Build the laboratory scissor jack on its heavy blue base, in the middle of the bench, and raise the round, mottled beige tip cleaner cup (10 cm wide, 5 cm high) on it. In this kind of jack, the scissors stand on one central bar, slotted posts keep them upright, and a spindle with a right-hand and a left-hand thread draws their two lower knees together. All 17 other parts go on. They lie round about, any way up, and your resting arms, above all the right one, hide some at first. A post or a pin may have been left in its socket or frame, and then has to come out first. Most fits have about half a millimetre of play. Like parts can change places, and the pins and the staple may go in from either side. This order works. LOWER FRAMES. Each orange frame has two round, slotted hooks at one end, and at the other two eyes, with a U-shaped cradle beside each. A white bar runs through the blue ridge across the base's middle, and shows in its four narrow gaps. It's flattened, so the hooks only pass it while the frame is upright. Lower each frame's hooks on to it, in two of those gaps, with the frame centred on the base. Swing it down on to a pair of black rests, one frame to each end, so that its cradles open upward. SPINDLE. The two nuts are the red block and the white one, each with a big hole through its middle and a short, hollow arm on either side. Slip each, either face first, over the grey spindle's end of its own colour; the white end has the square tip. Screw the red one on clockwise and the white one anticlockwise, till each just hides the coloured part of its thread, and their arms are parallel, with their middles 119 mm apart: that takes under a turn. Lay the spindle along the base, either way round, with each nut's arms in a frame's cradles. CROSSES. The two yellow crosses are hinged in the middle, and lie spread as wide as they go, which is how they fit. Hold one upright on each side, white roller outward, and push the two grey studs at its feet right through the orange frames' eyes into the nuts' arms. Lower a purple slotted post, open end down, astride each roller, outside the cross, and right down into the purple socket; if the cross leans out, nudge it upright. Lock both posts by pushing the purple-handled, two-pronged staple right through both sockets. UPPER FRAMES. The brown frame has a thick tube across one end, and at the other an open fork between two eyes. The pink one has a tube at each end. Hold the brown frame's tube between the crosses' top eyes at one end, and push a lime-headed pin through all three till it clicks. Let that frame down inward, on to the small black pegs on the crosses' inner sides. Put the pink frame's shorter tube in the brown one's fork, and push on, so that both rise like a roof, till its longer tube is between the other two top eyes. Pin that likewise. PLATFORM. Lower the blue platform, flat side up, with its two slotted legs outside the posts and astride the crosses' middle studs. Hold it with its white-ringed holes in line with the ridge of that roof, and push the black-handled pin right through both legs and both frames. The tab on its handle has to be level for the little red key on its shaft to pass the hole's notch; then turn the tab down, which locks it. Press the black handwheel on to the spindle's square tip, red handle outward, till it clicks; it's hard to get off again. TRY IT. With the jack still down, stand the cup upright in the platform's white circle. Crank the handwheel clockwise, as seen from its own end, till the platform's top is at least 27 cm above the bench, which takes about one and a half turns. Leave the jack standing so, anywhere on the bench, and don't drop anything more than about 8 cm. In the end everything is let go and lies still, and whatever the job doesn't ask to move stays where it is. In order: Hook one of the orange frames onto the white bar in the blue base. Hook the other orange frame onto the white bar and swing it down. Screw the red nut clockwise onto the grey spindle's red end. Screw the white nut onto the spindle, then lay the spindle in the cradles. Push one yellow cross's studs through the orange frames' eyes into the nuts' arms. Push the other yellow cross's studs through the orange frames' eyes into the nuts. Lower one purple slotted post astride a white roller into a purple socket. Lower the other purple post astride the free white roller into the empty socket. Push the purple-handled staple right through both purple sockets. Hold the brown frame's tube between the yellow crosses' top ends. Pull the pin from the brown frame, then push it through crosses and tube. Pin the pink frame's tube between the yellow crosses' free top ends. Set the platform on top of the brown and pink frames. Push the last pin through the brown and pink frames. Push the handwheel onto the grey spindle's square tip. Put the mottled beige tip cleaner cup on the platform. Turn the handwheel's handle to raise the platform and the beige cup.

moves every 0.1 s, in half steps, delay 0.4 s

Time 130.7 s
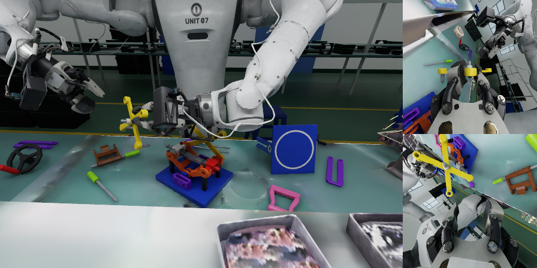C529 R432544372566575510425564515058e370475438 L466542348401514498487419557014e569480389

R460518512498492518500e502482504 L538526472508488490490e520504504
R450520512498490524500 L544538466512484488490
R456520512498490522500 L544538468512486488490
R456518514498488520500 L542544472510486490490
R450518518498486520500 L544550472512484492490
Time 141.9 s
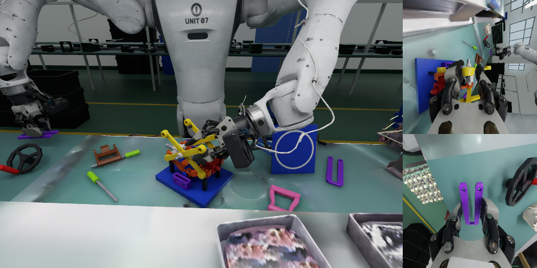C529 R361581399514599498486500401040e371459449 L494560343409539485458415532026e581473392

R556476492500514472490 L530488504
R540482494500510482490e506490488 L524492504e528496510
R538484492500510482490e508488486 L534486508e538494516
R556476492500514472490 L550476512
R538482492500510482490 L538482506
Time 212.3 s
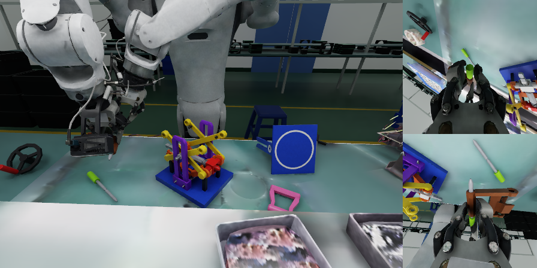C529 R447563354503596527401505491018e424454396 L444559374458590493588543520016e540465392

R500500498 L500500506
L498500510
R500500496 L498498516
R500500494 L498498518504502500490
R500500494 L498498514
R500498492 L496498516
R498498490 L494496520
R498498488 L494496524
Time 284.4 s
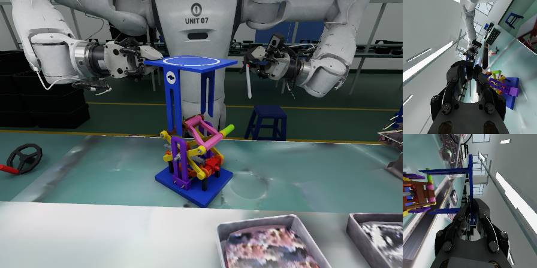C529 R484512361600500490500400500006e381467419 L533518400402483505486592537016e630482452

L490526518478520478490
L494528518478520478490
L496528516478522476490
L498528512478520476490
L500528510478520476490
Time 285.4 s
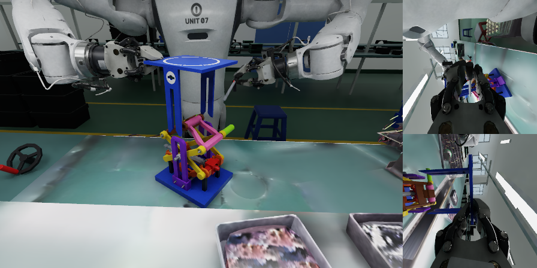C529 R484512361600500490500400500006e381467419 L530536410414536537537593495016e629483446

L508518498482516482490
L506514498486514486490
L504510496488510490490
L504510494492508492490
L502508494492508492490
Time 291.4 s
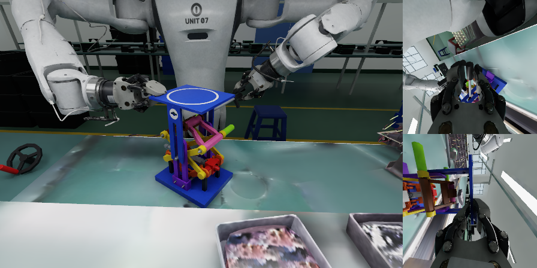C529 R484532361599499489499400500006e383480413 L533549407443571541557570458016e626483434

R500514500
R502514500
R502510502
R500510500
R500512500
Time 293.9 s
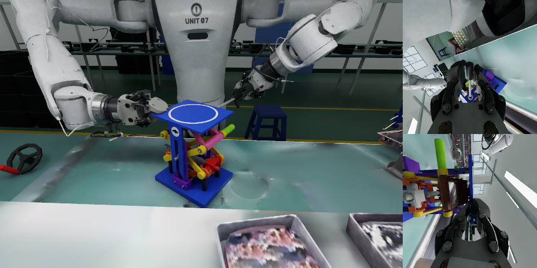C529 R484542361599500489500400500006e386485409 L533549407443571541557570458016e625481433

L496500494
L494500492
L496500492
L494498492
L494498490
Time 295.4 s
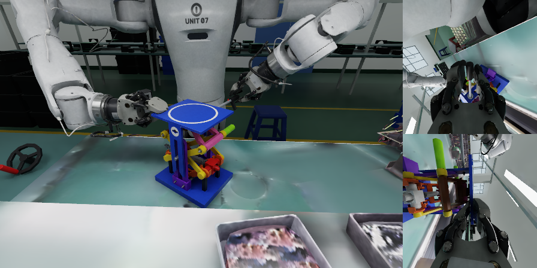C529 R484541361599499488499400499006e386485410 L530549402443570542557571459016e623482427

L496498492492500492490
L494500490492500488490
L494498492494500492490
L494498492492500492490
L494500490490500488490
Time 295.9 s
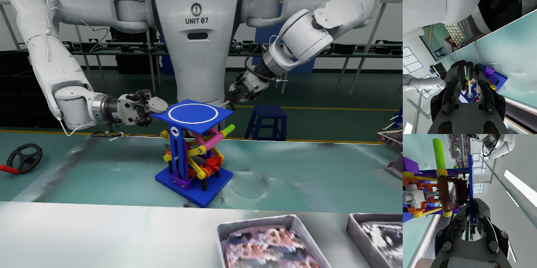C529 R484542361599499488499400499006e386485410 L528549400448576539562565456015e621481424

L496500492492500492490
L494498492492500492490
L494500488492500488490e488482482
L494498490492502492490
L496498490492502492490
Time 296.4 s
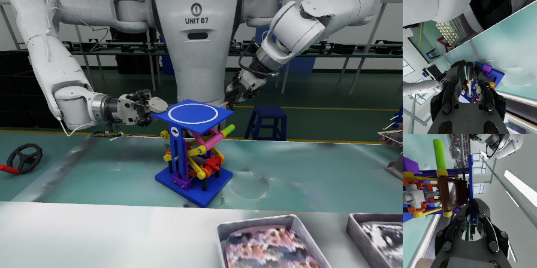C529 R484541361599499488499400499006e386485410 L527549398454582534567557452015e619479421

L494500488490500488490
L494500492492500492490
L494498492492500492490
L494500490492500488490
L494500490494500492490
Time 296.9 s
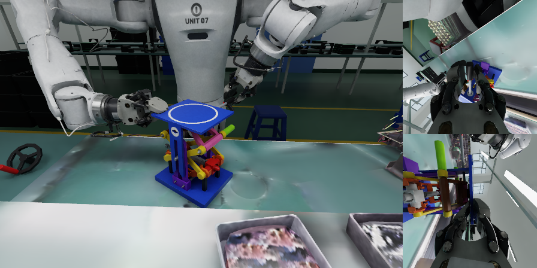C529 R484542361599499488499400499006e386485410 L526549395462588528572547449016e617476418

L496500492492500492490
L494500488490500488490
L496498492492502490490
L496498492492502492490
L494500488492500490490
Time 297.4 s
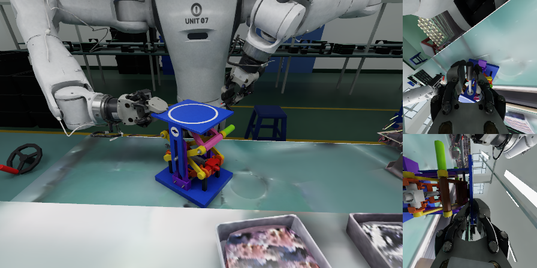C529 R484542361599499488499400499006e386485410 L525549394469592523575538447016e614474414

L494500490494500492490
L494500490492500492490
L492498486490500488490
L494498490492500490490
L494498488492500492490
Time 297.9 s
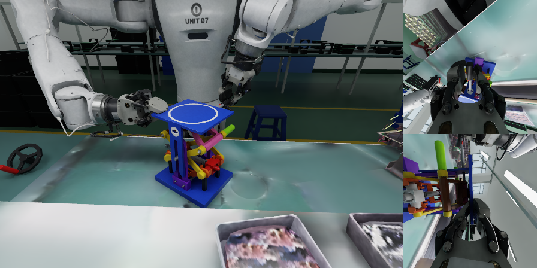C529 R484542361599499488499400499006e386485410 L524549392478596518578529444016e610472410

L492498484488500490490
L492498486490502492490
L492498484490502492490
R500500500 L500500500500500500490
L500500500500500500490
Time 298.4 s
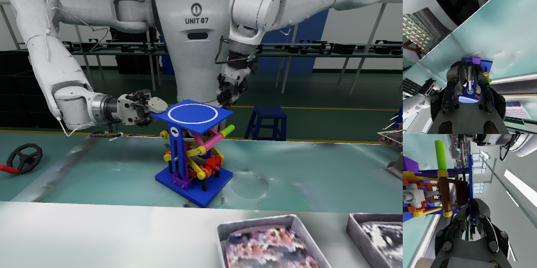C529 R484542360599499488499400499006e386485410 L522549390487598512581517443015e606470406

hold
hold
hold
hold
L502498498500502498490
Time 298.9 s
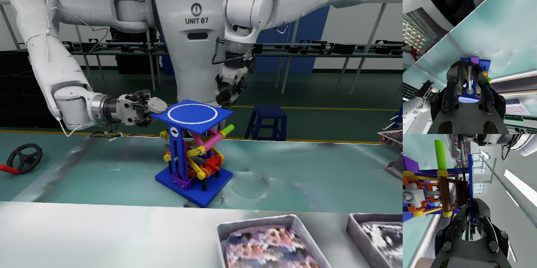C529 R484542360599499488499400499006e386485410 L522550390490599511581514443015e603469405

R502498500498500500495 L506494498502502496490
L502496494498502494490
L498498490496500494490e480474492
L494498488494500492490e472468488
L496498488492500488490
L494500488492500488490
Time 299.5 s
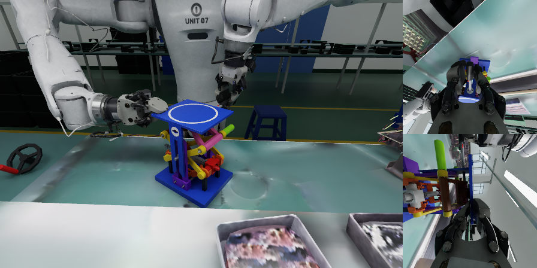C529 R484542361599499489499400500006e386485409 L523549390493599510580512442015e601467404

L494500488492500488490
L494500488494500488490
L494498490494500488490e464470490
L496500490492500490490e462466492
L496500488492500488490
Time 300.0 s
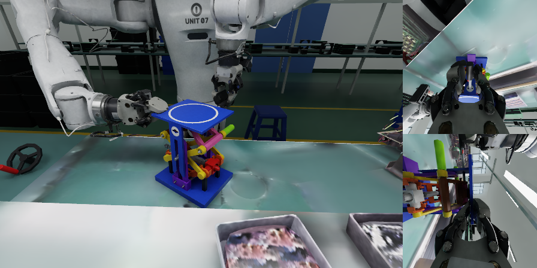C529 R484541361599499489499400500006e386485409 L521549387501600503581501441015e594462400

L496498488492498488490
L494498488494498488490
L494500488494500488490
L494500488492500488490
L496500488492500490490e458470500
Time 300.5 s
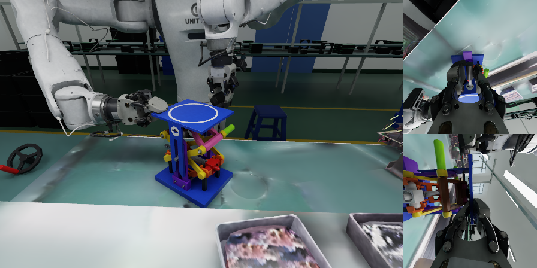C529 R484541360599499488499400500006e386485409 L519549384511599496581489442015e585456398

L496500490492500490490e456468502
L498498490494500492490
L498498492498498494490
L496498492498498494490
L498500494
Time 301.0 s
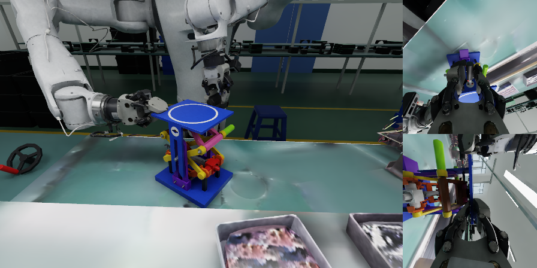C529 R484541360599499488499400500006e386485409 L517549381520598490579478443015e576452396

Le486482506
Le490484506
L504498498
hold
hold
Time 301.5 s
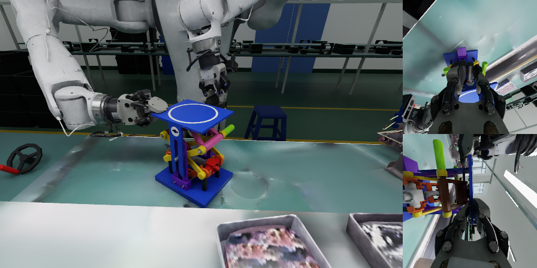C529 R484541360599499488499400500006e386485409 L516549379522597488579475444015e571450396

hold
hold
R500500502 L498500494
R502500502 L494500490
R502500504500498500495 L492500488
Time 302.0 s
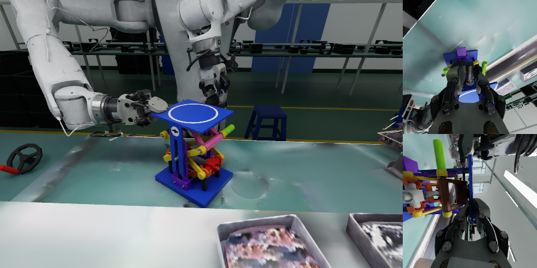C529 R484541360599499488499400500006e386485409 L516548379523597488578474443015e569448397

R502500504 L492500488
R502500504 L496500492e484482508
R502500504 L496500492e482478510
R502500504 L494498486
R502500504 L494498488
R504500506500496500495 L492498488496500502490
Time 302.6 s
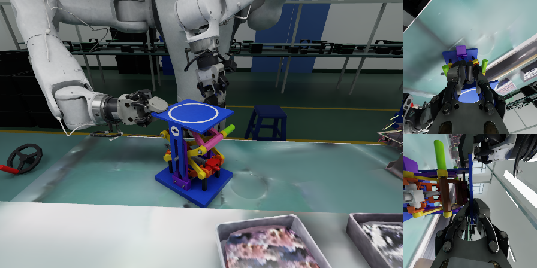C529 R484541361599499489499400500006e386485409 L515548377523597489579475444015e568448397

R504500508 L490498484
R504500510 L492498484e486484508
R506500510 L492498488e488484508
R506500510 L494496486494502502490
R506500510 L494496486496502502490
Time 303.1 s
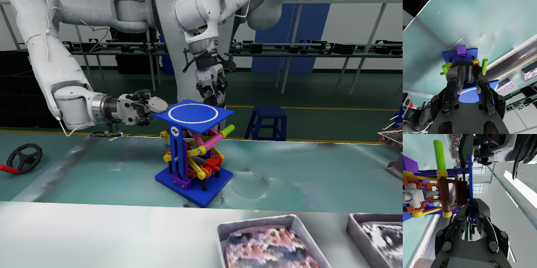C529 R484541360599499489499400500006e386485409 L514549376524597489578474444015e565445398

R506500510 L492496486
R506500510 L492496488494502502490
R506500510 L492496488494502504490
R506500510 L492496488496502504490
R504500510 L492496488
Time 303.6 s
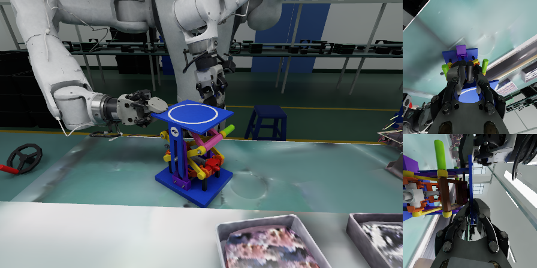C529 R484541360599499489499400500006e386485409 L514549376524597490579475444015e564444398

R504500510 L492496488
R506500510 L492496488
R504500508 L492496488500502506490
R502502506500494500495 L494496490504502510490
R502502506 L494496490506502514490
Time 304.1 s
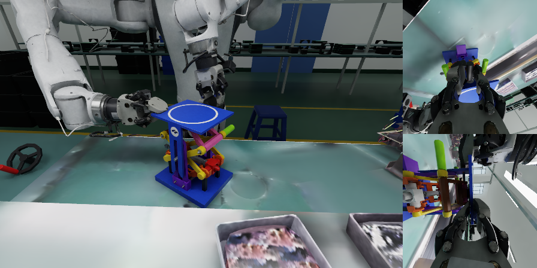C529 R484541360599499489499400500006e386485409 L514549376523597490579475443015e565444398

L494498492506500514490
L494498492500500506490e498492504
L494498490494500498490e476486506
L494496490494500496490
L494498490
L494498492
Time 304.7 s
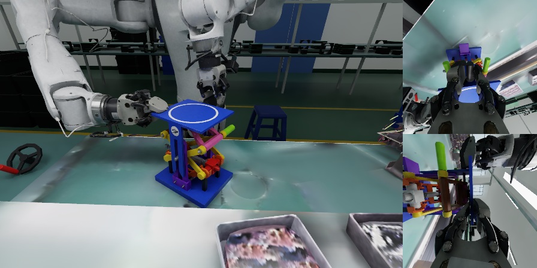C529 R484541361600499491499400500006e386485409 L513549376516599495580484442015e568445398

R502500504 L494496492
R502500504 L494496492
R502502504 L494498492
R502502504 L494498492
R502500504 L494496492
R502500502 L494498490504500514490
R500500500500500500495 L494498488512500524490
R500500500500500500514 L494498490516500530490
R500500500500500500513 L494498492518500530490
R480500502500500500509 L496498496520498530490
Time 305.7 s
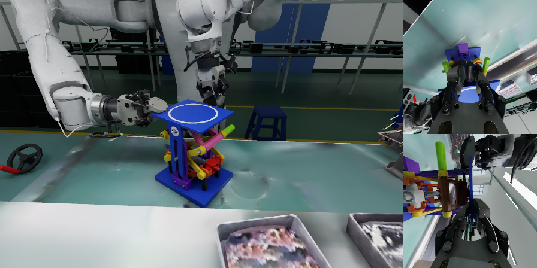C529 R484541361600499491499400500006e386485409 L513549375515599495580485441015e569444399

R458500502 L498500500520498528490
R436506501500510502505 L498500500518498526490
R428514501502516504505 L498500500516498524490
R438512502502514504500 L500500500512498520490
R444516504504522506500 L498500500514500522490
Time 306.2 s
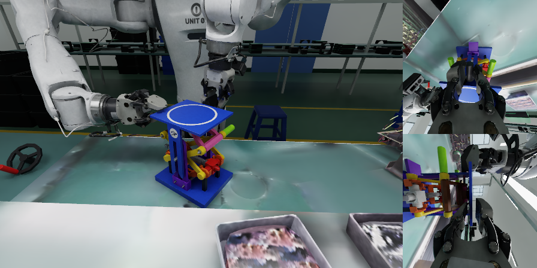C529 R481541362600499492499400500017e384485412 L512549375490599513579516441015e582450399

R442522504506532508500 L496500500520500526490
R438524508508536510500 L496500500522498528490
R440520508508536510500 L498500500520498528490
R440518508506538508500 L498500500520500528490
R440520508506538508500 L498500500520500530490
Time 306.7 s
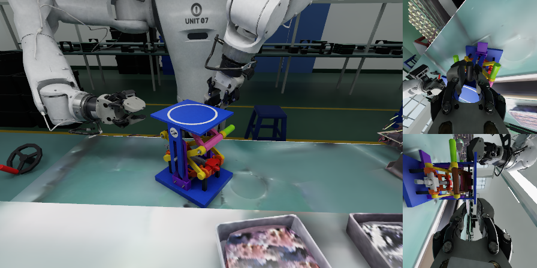C529 R465545363597504475504400498022e375485424 L512549375470591527573541445015e590458400

R440520510508536508500 L496500500520498530490
R438518508506536506500 L496500500520498528490
R438516504504538506500 L496498500520500528490
R438518506506540508500 L496498500522500530490
R438514504506540506500 L496500500522498530490
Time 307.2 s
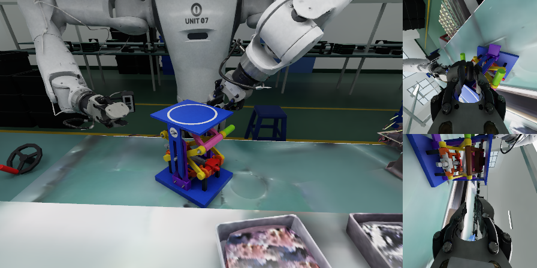C529 R450552366583517447512401488022e368488448 L512549376449574543559567455015e595468400

R438516506506538506500e521518580 L496502500520498528490
R440522510506536508500 L496500500520500528490
R440524514508536510500 L494500500520500530490
R440524514508536508500 L494500500510498518490
R440522512506536508500 L494500498
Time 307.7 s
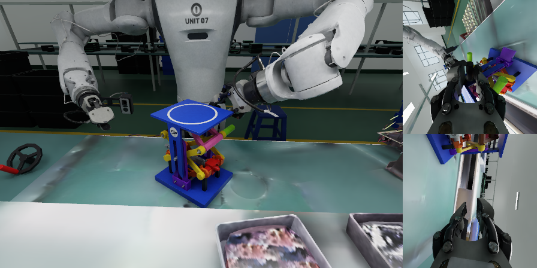C529 R435558368559526424514403478022e369499477 L512548376433550555540587470015e596479399

R440526512508536510500 L496496500
R442528516508536508500 L496496500
R442526516508536508500e522518534 L496496500
R442528516508536508500e522522528 L496496500e492490494
R442524512506536508500 L496498500e490488494
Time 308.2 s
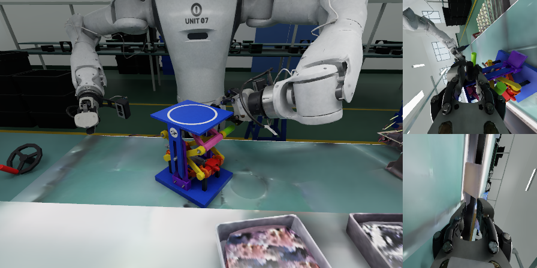C529 R419563370529535411514406468022e374501489 L511549376427536558529593478015e595487398

R444526514508534508500
R444524514508534508500
R444524512506536508500
R444524512506536508500
R442526514508536508500
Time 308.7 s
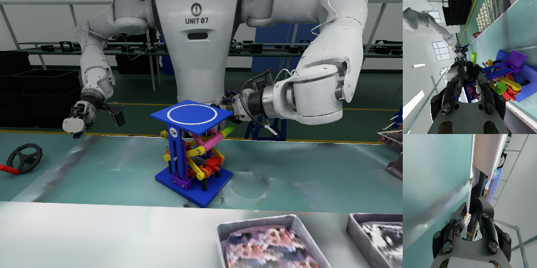C529 R403570374496542409510410458022e378505494 L511548376427536558529593478015e594485398

R448524512506532508500
R456520508504526506500
R464518508504522506500 Le490488494
R480512506504512504500 Le490488494
R486510504504510502500
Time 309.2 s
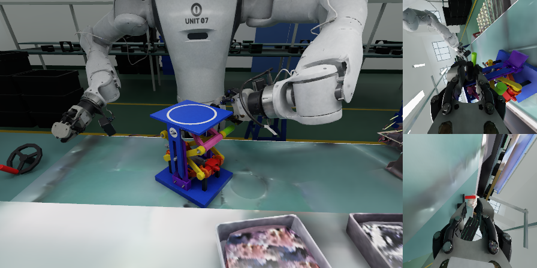C529 R389575377465545418503413451022e381512494 L511548376427536558529593478015e594485398

R480510506502512502500
R480510506502512502500
R484510506502510502500
R486510504502508502500
R486510506502508502500
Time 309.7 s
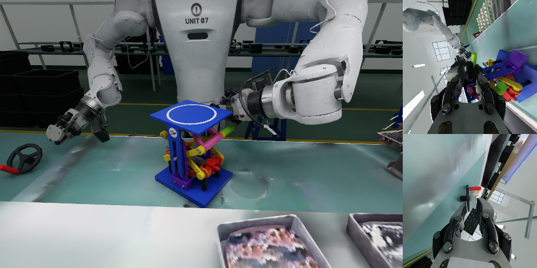C529 R382578378453546424500414448022e383518493 L511548376427536558529593478015e593484397

R486508506502510502500
R486510506504508502500 Le492490494
R492508502 Le490490494
R496506502
R498504504
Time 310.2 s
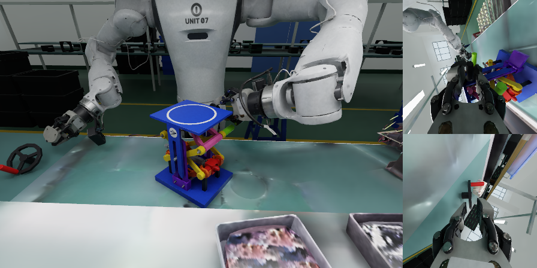C529 R379579379446546429497415447022e384521492 L511548376427536558528593478015e593483397

R498504504
R498504504
R500504502
R500502502
hold
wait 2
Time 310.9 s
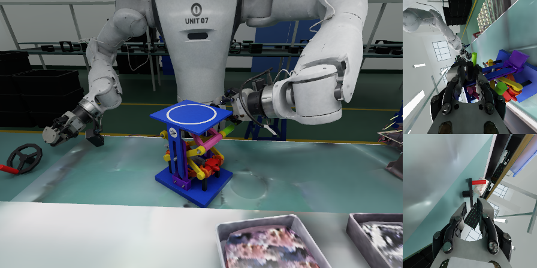C529 R378580380445546430497416446022e385522492 L511548376427536558528593478015e592482396

R490510482502500498500 L502500500500502500514
R482518464506500498500 L502500500500502500513
R480520456 L516496502500500500510
R484518460 L530494504
R490514474 L526496504
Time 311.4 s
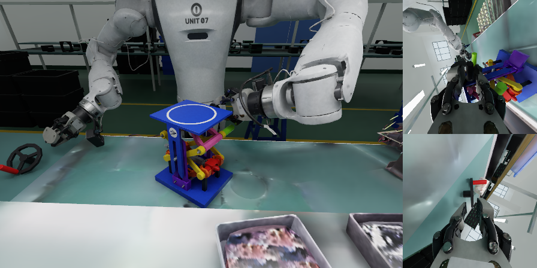C529 R377581379445548431496416445022e385523491 L511548376427536558528593478017e593482397

R496506486 L524498506
R500502494 L526498506
L526498504
L520498506
R502502498 L518498506
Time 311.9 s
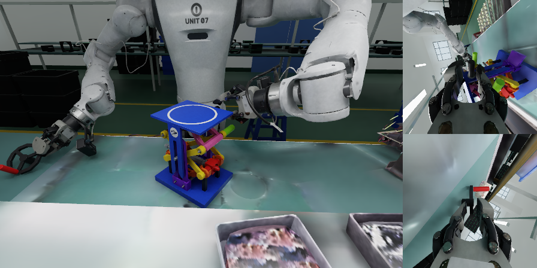C529 R373585371445549432496417444022e385527485 L515546376427535558527594478027e595481398

R502502498 L518500504
R500502498 L518500504
L518500504e502488502
L514500504e500488500
R500500498498500500478 L510502504
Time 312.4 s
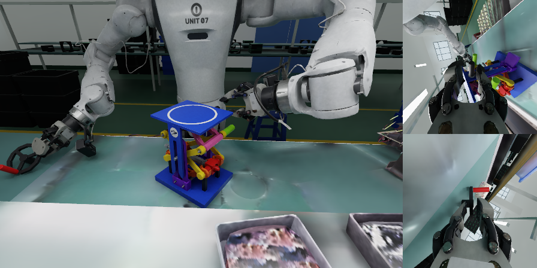C529 R373585371445549432496417444022e385527485 L519545377427535558528594478027e597480399

R500500498498500500478 L504502504
R500500500500500500490 L504502504
R500500500500500500493 L504502502
R500500500500500500493 L504502502
R500500500500500500493
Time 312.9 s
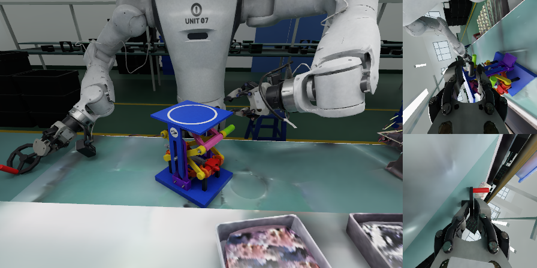C529 R373585371445548431496417445008e385527485 L521545377427536558528593478027e598478400

hold
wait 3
R502470500502500498493 L498502518508490498473
R504440502504500496493 L496500534514480496473
R502430498500502498493 L496498540512482498485
R510440504506506486493 L492500540514480496500
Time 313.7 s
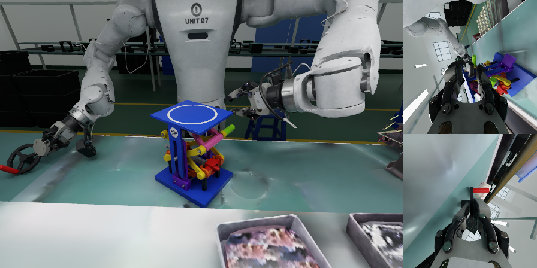C529 R373585371445548431496417445008e384526485 L522545378427536558528593478027e600478401

R520444510516510476493 L488506542518474494500
R520440508516514474493 L486512542518472492500
R520446504514516476493 L484516542518472490500
R520450504514520478493 L482524538518472490500
R522452504514522478493 L478532538518470490500
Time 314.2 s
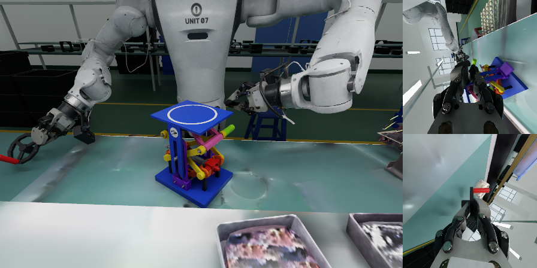C529 R377574373450562439484424436008e383525485 L520546386417532546534594497000e607475407

R522454502512524480493e377342401 L474542534516470490500
R518458506516522486493 L472548534514472490500
R518462512520524490493e419292387 L470558530514472490500e510532512
R518462506516524494493e471352400 L466562526514470490500e506540506
R510478500510514498493 L476536518510482494500
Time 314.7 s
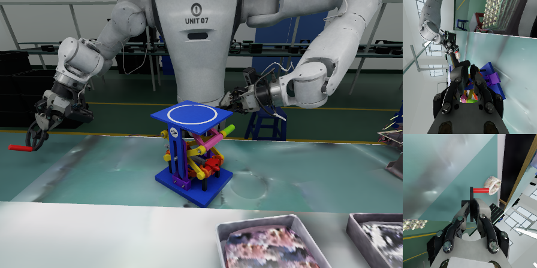C529 R384564376458581459454442433008e380521473 L515554393410535526540589521000e614476414

R512482502508514496493 L476534516508484496500
R522480508512526490493 L468552506508474492500
R514478498508518496493e512414450 L474540516508482494500
R516478494506518498493e522414448 L470536510508482496500
R526480504510528494493 L462548498508472492500
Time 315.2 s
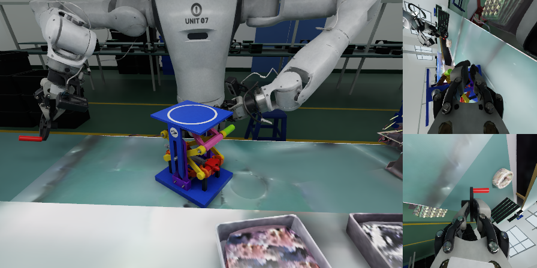C529 R389559380461590479435457437008e366484452 L509567397409541507540583538000e615482415

R532478496510530494493 L456550500510470490500
R538484496510532494493e538440440 L456544496510470492500e474552486
R540488496510534494493e542444440 L456532486508468492500e474550486
R538490492510532496493 L456524480508468490500
R544496492510532494493 L454508470508470490500
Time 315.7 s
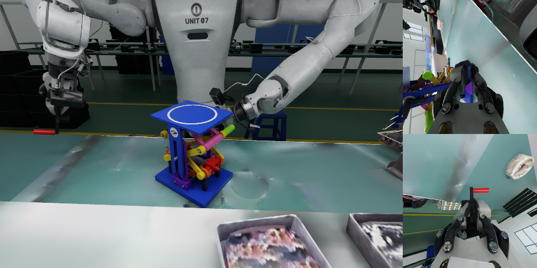C529 R396554381465594497418468452008e371467439 L501580396413549488535577553000e610491411

R548500492508534494493 L454498460506470490500
R548504492508534494493e542474454 L462490448502478492500
R548506492508532494493e544474456 L470488442502486494500
R524502492504520498493 L486492452500492494500
R534508492506520496493 L490492478e498508502
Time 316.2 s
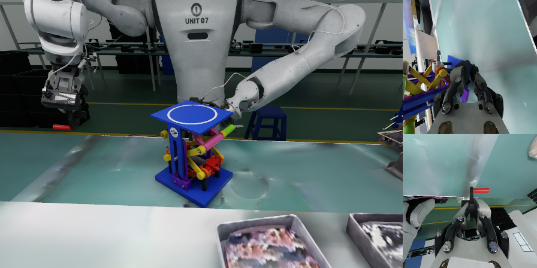C529 R408552380474595515405478478008e380459426 L492586387427559465524570567000e602499406

R552514490508530492493e534498462 L496498496e504510506
R560520488508532490493e538500458
R554522488510534494493
R560528488510532490493
R566530485510532488493
